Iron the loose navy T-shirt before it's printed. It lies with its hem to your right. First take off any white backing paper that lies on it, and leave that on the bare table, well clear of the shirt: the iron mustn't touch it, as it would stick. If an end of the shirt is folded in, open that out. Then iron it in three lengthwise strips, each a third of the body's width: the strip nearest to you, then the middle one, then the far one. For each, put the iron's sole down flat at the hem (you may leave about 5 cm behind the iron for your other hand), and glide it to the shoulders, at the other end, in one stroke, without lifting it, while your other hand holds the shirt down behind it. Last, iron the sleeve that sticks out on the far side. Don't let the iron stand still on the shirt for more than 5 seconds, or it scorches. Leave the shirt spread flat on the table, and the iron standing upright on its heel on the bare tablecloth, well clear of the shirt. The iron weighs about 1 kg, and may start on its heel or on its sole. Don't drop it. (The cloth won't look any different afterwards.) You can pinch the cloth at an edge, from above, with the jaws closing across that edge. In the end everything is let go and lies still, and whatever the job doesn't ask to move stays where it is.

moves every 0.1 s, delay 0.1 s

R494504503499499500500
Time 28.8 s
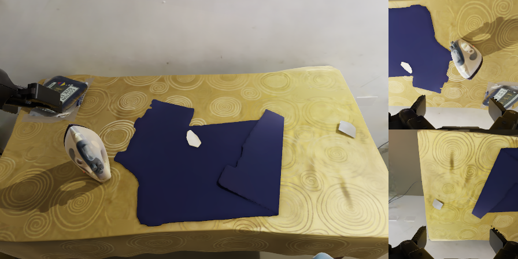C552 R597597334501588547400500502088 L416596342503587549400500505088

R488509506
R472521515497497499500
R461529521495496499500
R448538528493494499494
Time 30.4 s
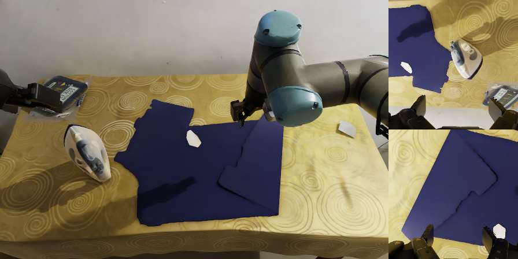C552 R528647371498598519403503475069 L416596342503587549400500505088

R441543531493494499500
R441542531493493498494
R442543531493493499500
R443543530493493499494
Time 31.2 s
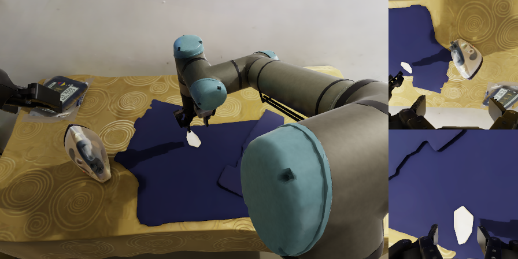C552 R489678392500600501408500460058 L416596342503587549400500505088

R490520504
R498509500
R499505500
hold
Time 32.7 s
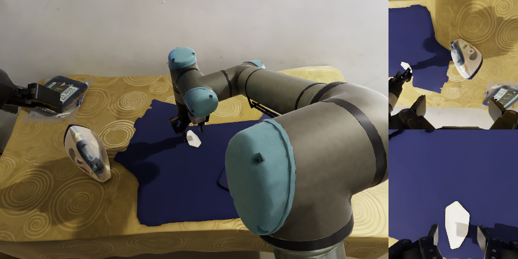C552 R485688394500600500409499459058 L416596342503587549400500505088

R499519501
R500514500
R500512499
R501508499
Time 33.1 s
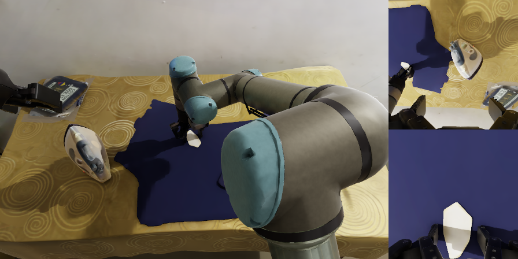C552 R484695395500600500409499459058 L416596342503587549400500505088

R500505500
R501504499
R501504499
R501503499
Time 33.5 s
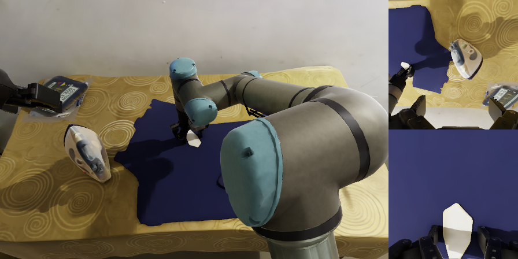C552 R484696395499600500409499459058 L416596342503587549400500505088

R501503499
R501503499
R501503499
R501503499
R501503499
R501500499
R501498499
R501498499500500499481
R501499499500500499481
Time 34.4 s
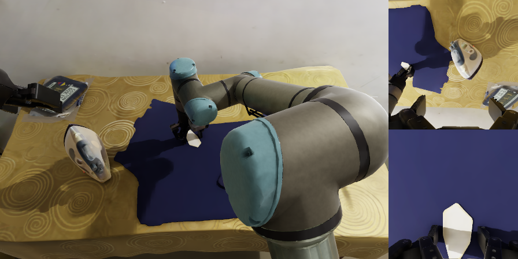C552 R484696395500600500409499459058 L416596342503587549400500505088

R501499499500500500482
R502499499
hold
hold
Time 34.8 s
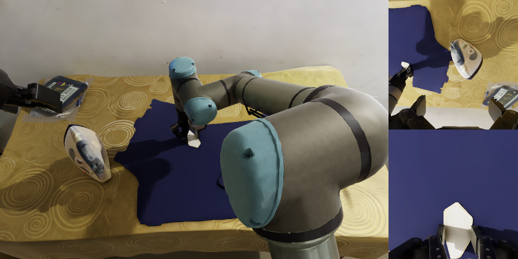C552 R484695394500600500409500459040 L416596342503587549400500505088

hold
hold
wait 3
R500500500500500500488
R500500500500500500488
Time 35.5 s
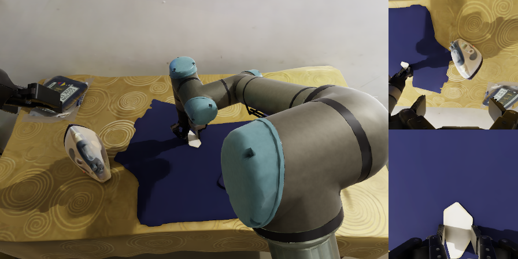C552 R484695394500600500409499459040 L416596342503587549400500505088

R500500500500500500488
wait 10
R500494500
R500488500
R503476504
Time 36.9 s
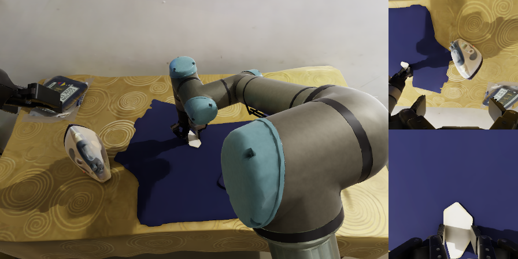C552 R484694394500600499409499459039 L416596342503587549400500505088

R506468508
R519470523
R530477534
R545488550
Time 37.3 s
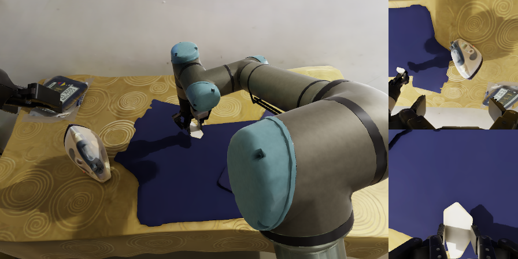C552 R489684399500600500409499459039 L416596342503587549400500505088

R551496555
R555501560
R555501559
R555501559
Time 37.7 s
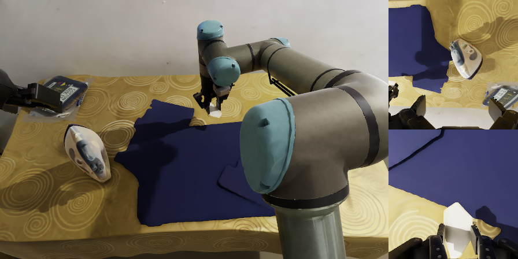C552 R504682416500600500409499459039 L416596342503587549400500505088

R555501560
R554502559
R553503557
R543510546
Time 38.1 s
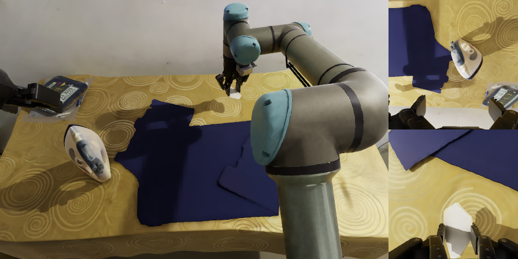C552 R527681441500600500409500459039 L416596342503587549400500505088

R533517536
R517527519
R508531510
R501528501
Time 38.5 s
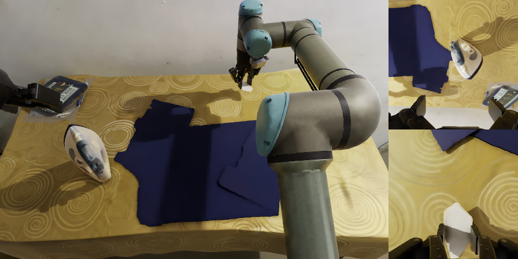C552 R538688453500600500409500459039 L416596342503587549400500505088

R500523500
R500514500
R500510500
R500505500500500500518
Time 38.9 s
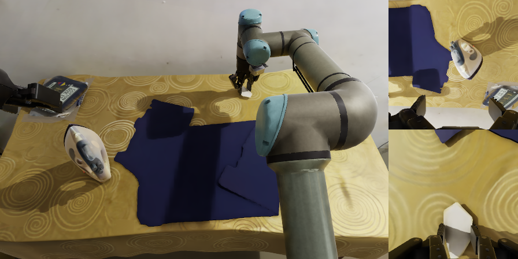C552 R538694453500600500409499459039 L416596342503587549400500505088

R500502500500500500518
R500500500500500500518
R500500500500500500508
hold
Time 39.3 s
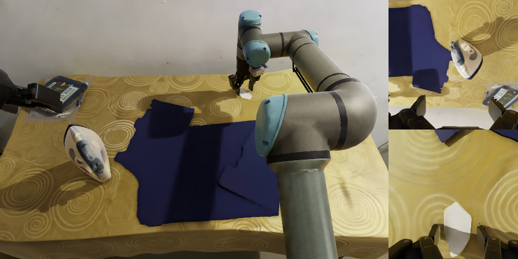C552 R538695453500600499409499459057 L416596342503587549400500505088

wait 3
R500495500 L503504502500504500500
R500490500 L505507504500507500500
R499477500 L511517509500517500491
R499467500 L516524513500523500491
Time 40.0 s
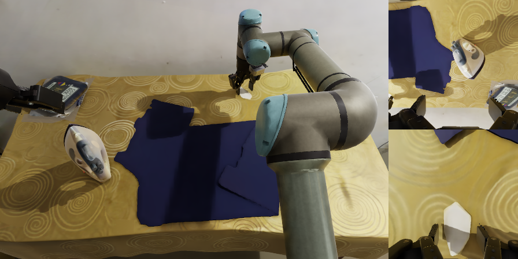C552 R538693452500600499409499459057 L417598343506587549401500511088

R496462491500502500500 L521532517500531500483
R494463482500504500500 L523534518500532500491
R488473465500507500500 L523536519500534500483
R485482454501509500500 L523536519500534500491
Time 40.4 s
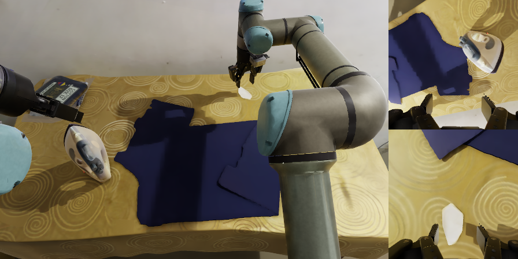C552 R538682450500600499408499461057 L424607348521587545409500542071

R481492442501511500496 L523535519500534500483
R480495439500512500500 L523535518500534500492
R479498436500513500494 L523536518500534500484
R479498437500513500500 L523537518500535500491
